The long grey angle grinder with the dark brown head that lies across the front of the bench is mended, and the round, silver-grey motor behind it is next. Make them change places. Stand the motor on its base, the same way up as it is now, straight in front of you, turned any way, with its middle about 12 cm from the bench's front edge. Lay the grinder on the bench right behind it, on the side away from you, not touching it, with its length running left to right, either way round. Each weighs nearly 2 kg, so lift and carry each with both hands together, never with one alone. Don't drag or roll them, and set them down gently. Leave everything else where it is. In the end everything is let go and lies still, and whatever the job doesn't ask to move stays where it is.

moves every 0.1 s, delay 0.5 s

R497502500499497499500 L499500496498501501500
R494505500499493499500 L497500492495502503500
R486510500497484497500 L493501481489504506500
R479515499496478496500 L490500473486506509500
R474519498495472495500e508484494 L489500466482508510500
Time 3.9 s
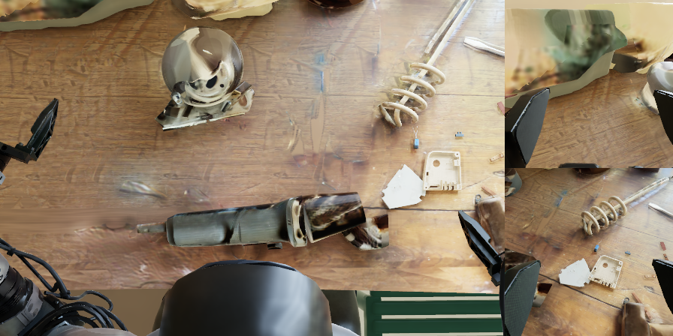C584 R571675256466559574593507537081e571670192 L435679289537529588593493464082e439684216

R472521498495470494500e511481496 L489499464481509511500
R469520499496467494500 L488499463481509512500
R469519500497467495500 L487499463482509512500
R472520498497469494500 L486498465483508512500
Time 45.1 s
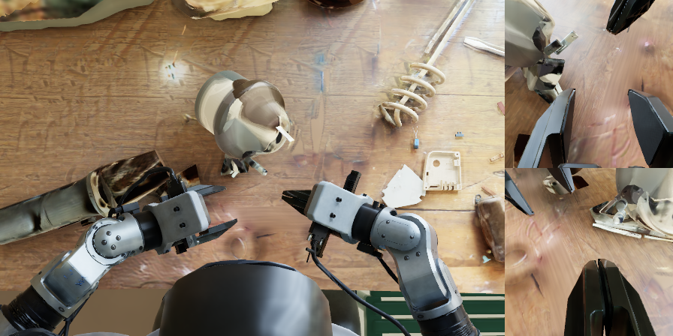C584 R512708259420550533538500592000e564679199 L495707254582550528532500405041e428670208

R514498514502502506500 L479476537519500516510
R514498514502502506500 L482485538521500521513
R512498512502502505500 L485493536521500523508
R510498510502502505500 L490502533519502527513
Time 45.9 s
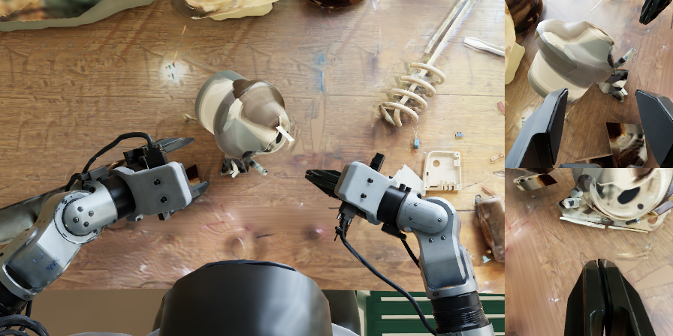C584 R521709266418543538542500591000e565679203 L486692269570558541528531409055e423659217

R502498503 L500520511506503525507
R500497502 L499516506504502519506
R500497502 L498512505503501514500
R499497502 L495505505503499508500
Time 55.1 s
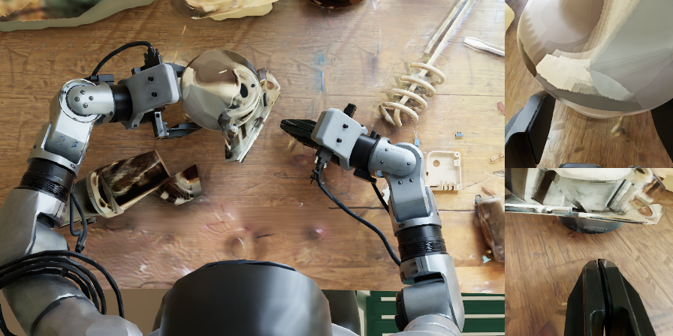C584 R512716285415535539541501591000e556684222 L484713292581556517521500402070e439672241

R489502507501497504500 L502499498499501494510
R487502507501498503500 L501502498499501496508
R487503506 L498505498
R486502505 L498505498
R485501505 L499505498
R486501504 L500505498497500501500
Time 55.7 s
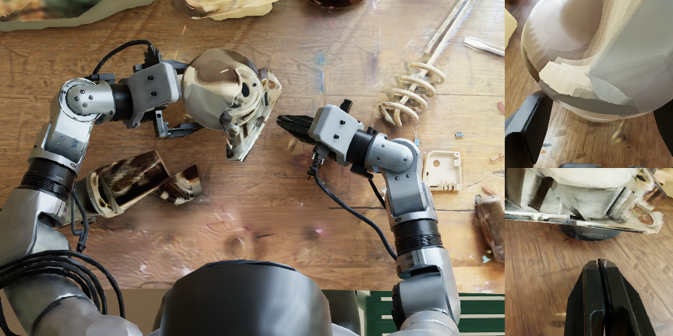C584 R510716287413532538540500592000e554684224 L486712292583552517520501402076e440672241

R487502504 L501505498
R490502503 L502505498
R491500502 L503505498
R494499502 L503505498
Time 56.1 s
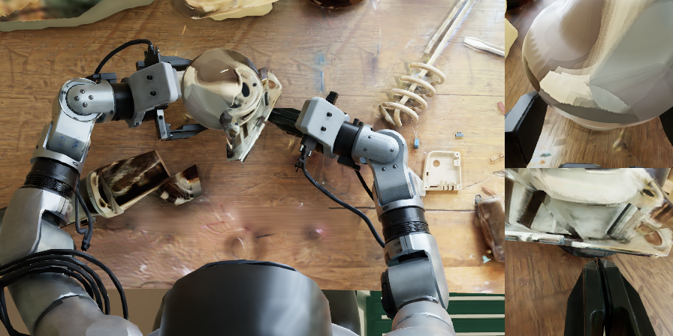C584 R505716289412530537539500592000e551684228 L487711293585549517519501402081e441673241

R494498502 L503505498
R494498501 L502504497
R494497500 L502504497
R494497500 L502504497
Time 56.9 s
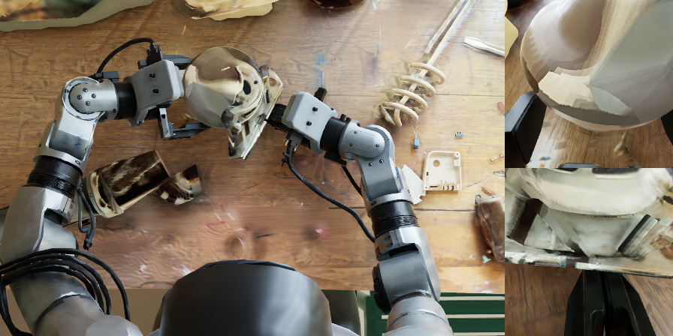C584 R502717291413532538540500592000e549683230 L487712293585549518520500402082e441673242

R495496500 L500503497
R495497500 L500503497
R495497500 L500503497
R495497500 L500503497
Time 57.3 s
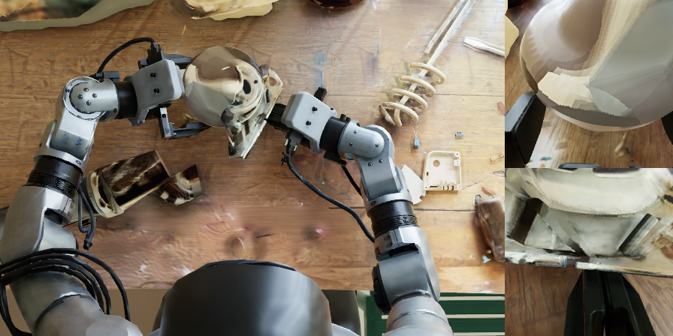C584 R502717291413532538540501592000e549683230 L487712293585550518521500402082e441673242

R495497500 L500503497
R495497500 L500502498
R495497500 L500502498
R496497500 L500502498
R495497500 L500502498
R495497500 L499501499
R495497500
R496497500
R496497500
R495497500
R495497500
R496496500 L500500499
R496495500 L500499499
R495493500 L501497499
R495490500 L501495499
R495488500502498502500 L501492499
R496486500502498502500 L502490499
R498484501502499502500 L503487499
R498481502503499503500 L505484500
R499478503504500503500 L506481501503500497500
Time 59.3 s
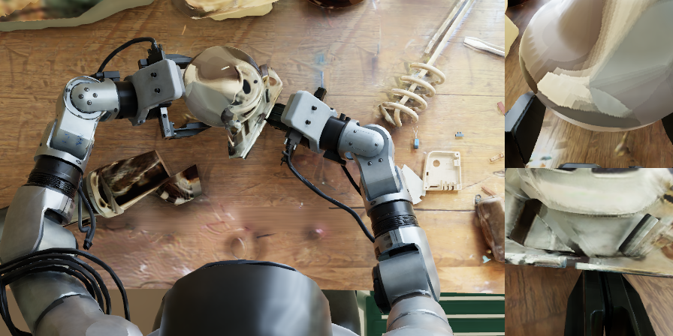C584 R502717291413533538540502591000e549684230 L487712293584551518521500402082e441673242

R499475504505500504500 L507478503504500497500
R499473505506500504500 L507475505505500496500
R498470506507499504500 L507472507506500496500
R497469507507499505500 L508471509507500495500
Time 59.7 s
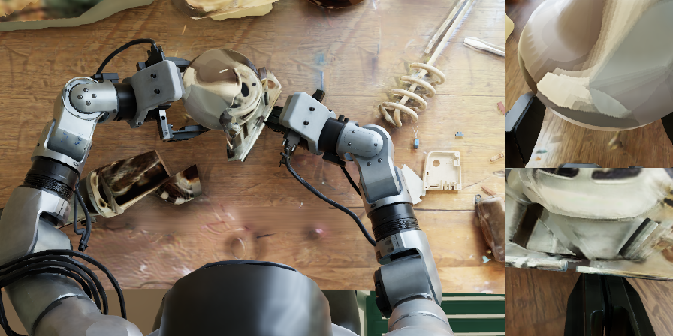C584 R501717289413535535539504592000e550684229 L487712292583553516521497402082e440672241

R496469507507499505500 L509469510508501495500
R495472506507500505500 L510469511509501494500
R495473506507499505500 L510470511509501494500
R495475506507499506500 L510471512510501493500
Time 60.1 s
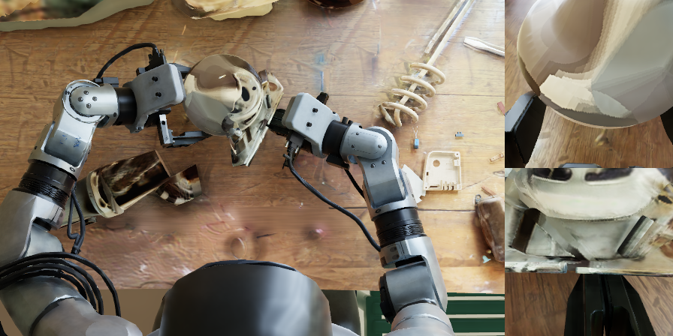C584 R502715288414537535540505592000e551684227 L487711289582555514521493402082e438671240

R494477507507499506500 L510473512510501493500
R494478507507499505500 L510473512510501493500
R494478507507499505500 L510474512510501494500
R494478507507499505500 L510474512510501494500
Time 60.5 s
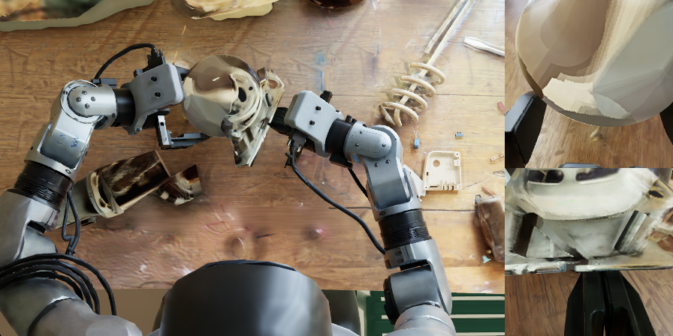C584 R503713288414537535540505592000e552684226 L486710289581557513522492403082e437670239

R494482505506498505500 L509477510509502494500
R494484503506498504500 L508480509507502495500
R493485503506498504500 L508480509507502495500
R494485503505498504500 L508481508507501495500
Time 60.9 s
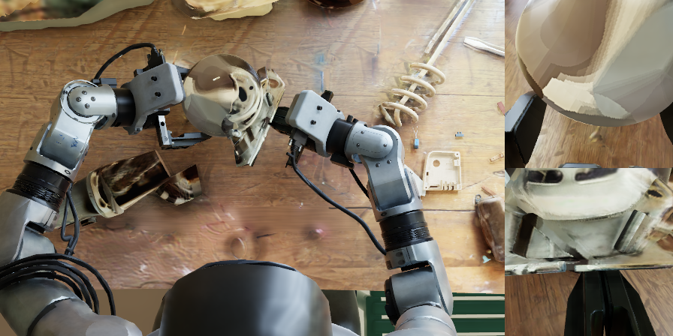C584 R503712288414537536540505591000e553684226 L486709289581557514522492403082e436670239

R494486503505498503500 L508482508507501495500
R494486503505498503500 L508482508507501495500
R494486503505498503500 L508482508507501495500
R494486503505498504500 L508482508507501495500
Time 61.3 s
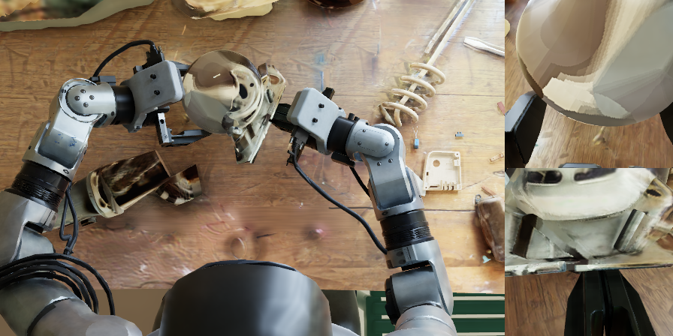C584 R504710289414535537541504591000e553684226 L486707290582556515522494403082e436670239

R494486503505498504500 L508482508507501495500
R494486503505498503500 L508482508507501495500
R494486503505498503500 L508482508507501495500
R494487502504498503500 L507484507506501496500
R494489501504498503500 L506486507505501496500
R494489501503498503500 L506486507505501496500
R494489501503498503500 L506486507505501496500
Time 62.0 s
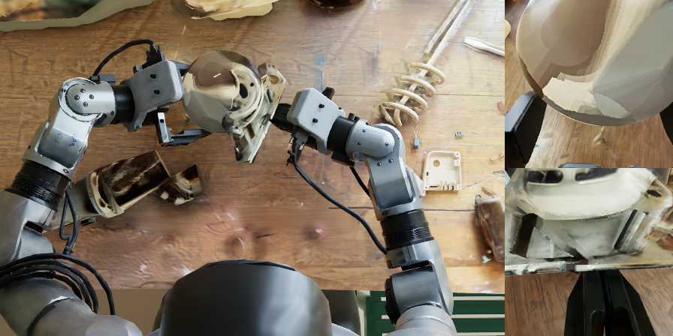C584 R503710289414535537541504591000e553684226 L486707290582556515522494403082e436669240

R494490501503498503500 L506486506505501497500
R495490501503498503500 L506487506505501497500
R495490501503498503500 L506487506505501497500
R495490501503498503500 L506487506505501497500
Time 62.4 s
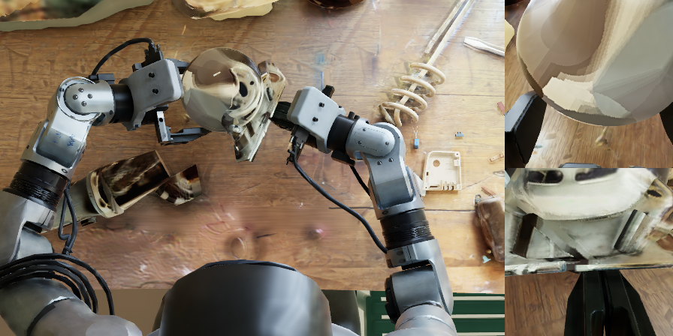C584 R503709290414534538541503591000e553684226 L486706290582555516522495403082e436669240

R495490501503498502500 L506487506505501497500
R495490501503498502500 L506487506505501497500
R494490500503498502500 L506487506505501497500
R494491500503498503500 L506488506505501497500
R494490501504498503500 L505488506505500497500
R494491501504498503500 L505488506505500497500
R495491500503498503500 L505488506505501497500
R495491500503498502500 L505488506504501497500
R494491500503498502500 L505488506504501497500
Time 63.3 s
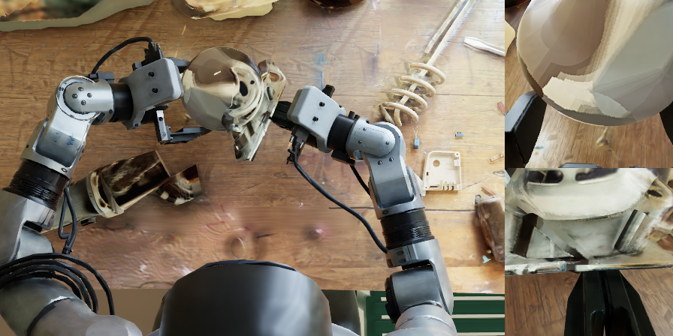C584 R503709290414534538541503591000e553684227 L486706290582555516522495402082e436669240

R494491500503498502500 L505488505505500497500
R495491500503498502500 L506489505505500497500
R495491500503498502500 L506489505505500497500
R495492500503498502500 L506489506504501497500
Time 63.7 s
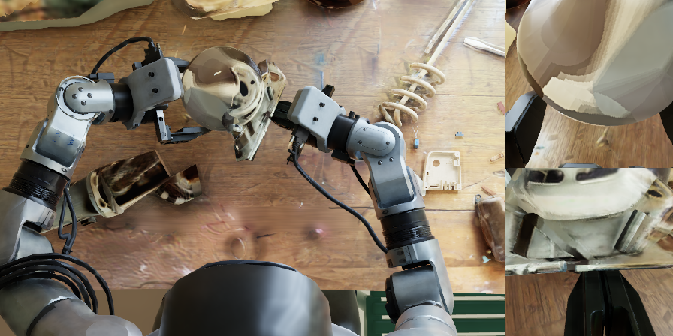C584 R503709290414534538541503591000e553684227 L486706290582555516522496402082e436669240

R494492500503498503500 L506489506504501497500
R494492500503498503500 L505489505504501497500
R494492500503498503500 L505489505504501497500
R494492500502498502500 L505489505504501497500
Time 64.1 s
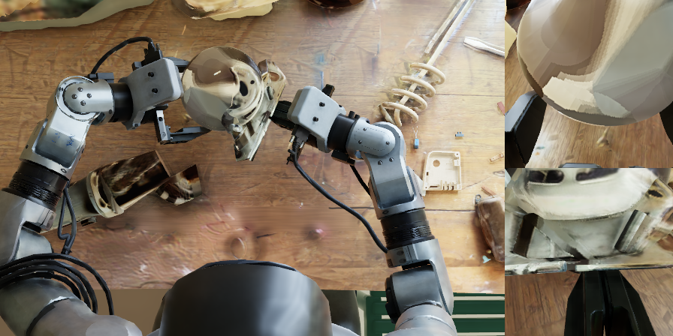C584 R503709290414534538541502591000e553684227 L486705290582555516522496402082e436669240

R494491500502498502500 L505489505504500497500
R496491499502498502500 L507489504504500497500
R498491498503498503500 L509488503505500497500
R503490494503498503500 L513488499505500497500
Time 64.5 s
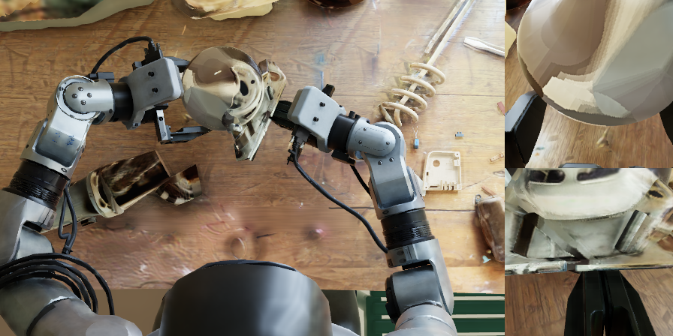C584 R503709290414534538541502591000e553684227 L487705290582554516522496402082e436669240

R506489490503497503500 L517488495504500497500
R508488486503497503500 L519487491504500497500
R508488484503497503500 L519487488504500497500
R507489481503497503500 L518487485504499497500
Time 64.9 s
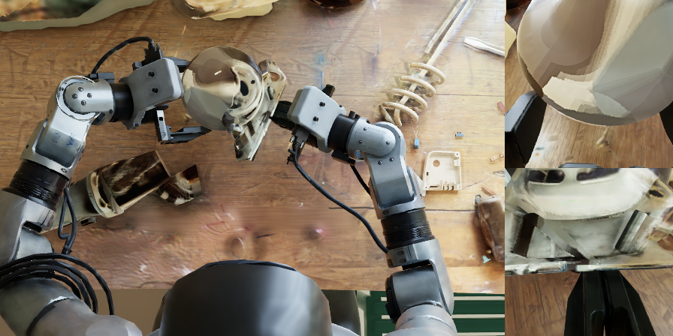C584 R504709290414534538541503591000e553684226 L487705290582554516522496402082e436669239

R506489479503497503500 L517488483504499497500
R503489477503497503500 L515488481504499497500
R502489476504497503500 L513488480505500497500
R500489475504496503500 L511488479505499497500
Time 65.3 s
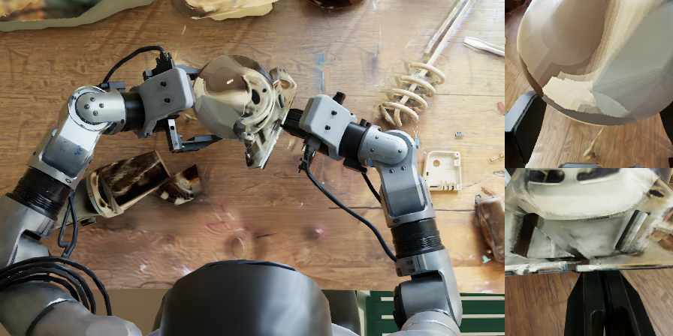C584 R507709286414534537540503591000e556684223 L491705287582554517522496403082e435669238

R499489475504496503500 L510488479505499497500
R497489475504496503500 L509488479504499497500
R496489474503496503500 L508489479504499497500
R495490474503495503500 L506490478504499497500
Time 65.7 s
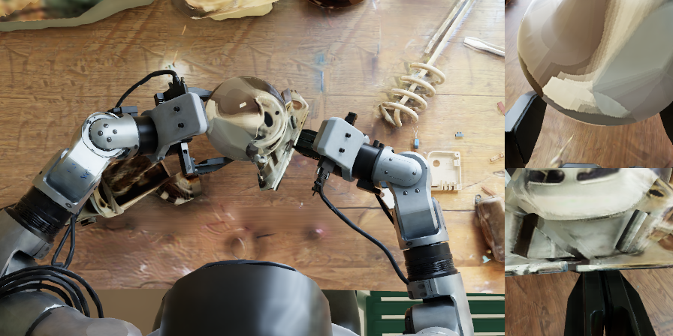C584 R511708279413534536540503592000e559684216 L494705279582555517524496403082e432669233

R495491474503495503500 L506490478505499497500
R494491475504495503500 L506490479505499496500
R493491476504496503500 L506490480505500496500
R493492477504496503500 L506490482504500496500
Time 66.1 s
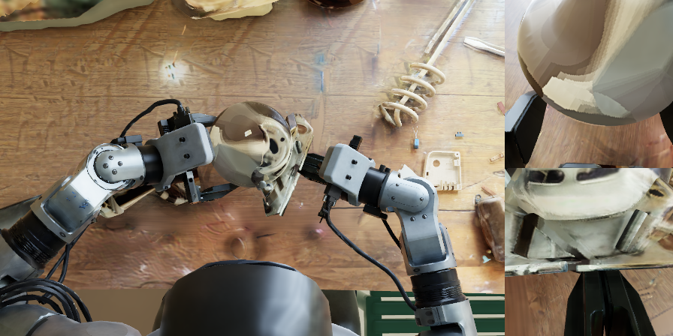C584 R513708270413534535538503592000e560683208 L496704270581555519525496403082e429668228

R493492479504496502500 L506490483505500496500e497498484
R494493481503496502500 L506492485504500496500e498499486
R494495482503496502500 L505493487505500497500
R494497486503497502500 L505495491504501497500
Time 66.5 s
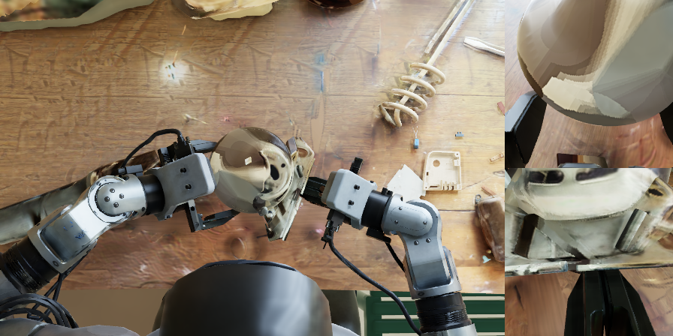C584 R513708262412534533536504593000e561681201 L496705262581555521528496404082e426667222

R493499489502497502500 L506495494504502497500
R493501492502497503500 L506497497504502497500
R494503492501497503500 L505499497503502497500
R494503493501498503500 L505501497503501496500
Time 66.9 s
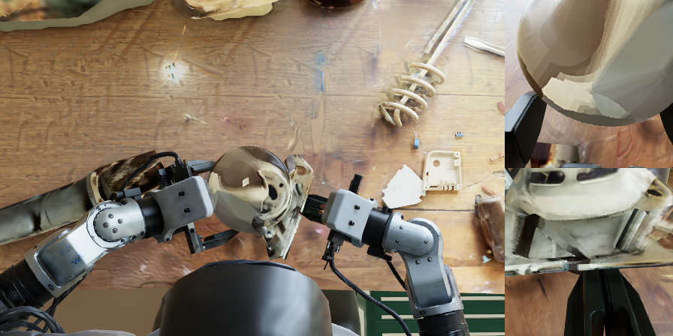C584 R513708257411533532535502594000e561680196 L496705256580555523530497405082e425666217

R495503493501498502500 L505501498503501496500
R495504494 L505501498503501497500
R494504494500498502500 L505500498503502497500
R494504494500498502500 L505501498502502497500
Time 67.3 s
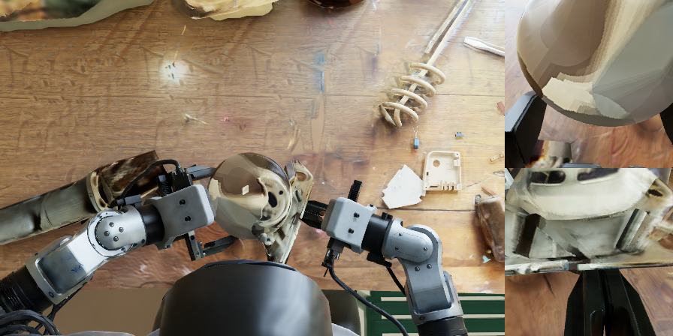C584 R513708255411533532534501594000e561680195 L496706255580555524529498404082e425665216

R495505494500498502500 L506501498502502497500
R495504494501498502500 L506501498502501497500
R495504494501498502500 L506500498503501497500
R494504494501498502500 L505500498503501497500
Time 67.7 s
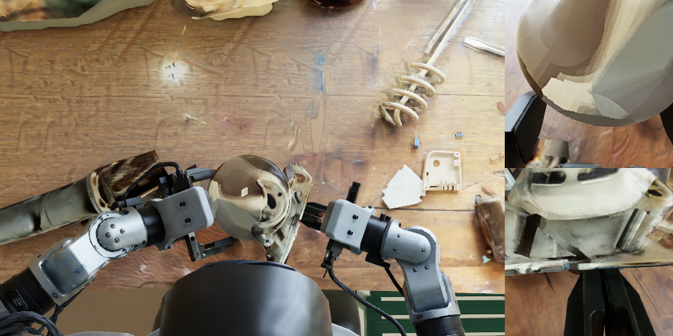C584 R512711255411533532534501594000e561680195 L495708254580555524529499404082e425667215

R494505493500498502500 L505502497502501497500
R495506493500498502500 L503504496501502498500
R496505493 L502505495
R497504494 L500506495
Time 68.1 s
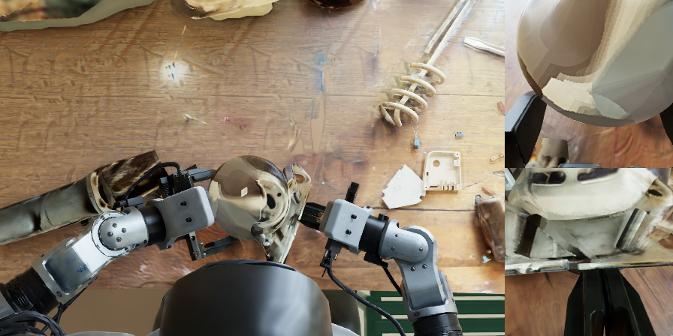C584 R513713255411533532534501594000e560681196 L496710255580555524529498404082e426668215

R498504495 L500506494
R498503495 L499507494
R499503495 L498507494
R498502494 L498507493
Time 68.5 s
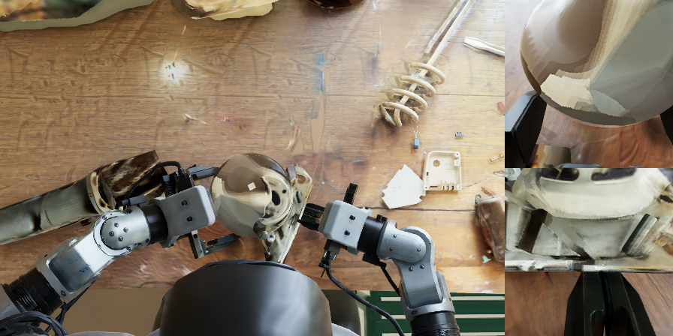C584 R512715254411532532534501594000e559681197 L497711256582552525530500405082e427669215

R498502494 L498507493
R498501495 L498507493
R499501495 L498507493
R499501495 L498507493
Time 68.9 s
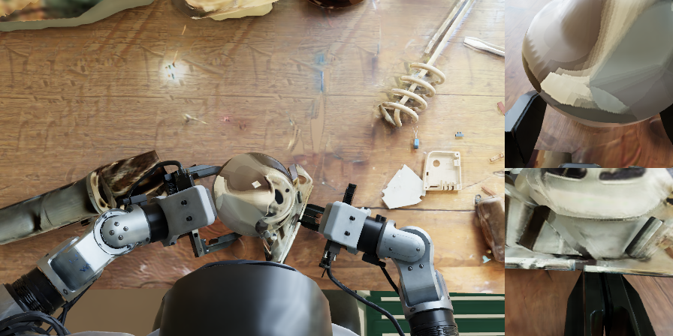C584 R512716254410531531533500594000e559682197 L497711256583550525529500404082e427670215

R499501495 L498506493
R499501495 L498505495
R499500497 L498504496
L499503498
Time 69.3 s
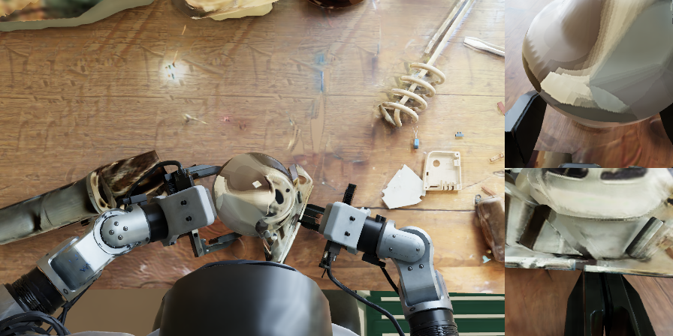C584 R512716254410531531533500594000e559682197 L497711256583549525529501404082e427670215

L499503499
L499503499
L499502499
L499502499
